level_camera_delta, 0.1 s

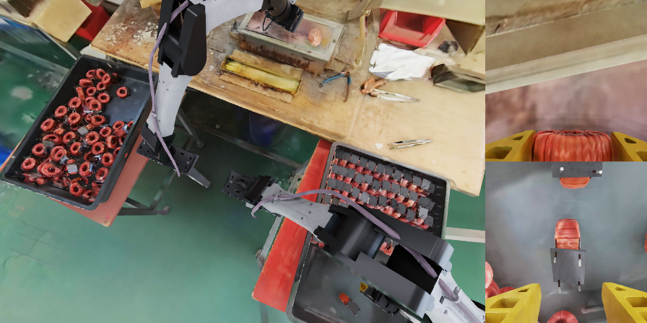R 348 616 -172, -8 99 6, -61 0 -79, 42. L 146 515 644, 40 74 54, 80 1 -60, 50. Camera 654, -1 96 26, 100 1 0

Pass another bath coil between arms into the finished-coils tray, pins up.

R516419516492494489499 L489453475500500499457
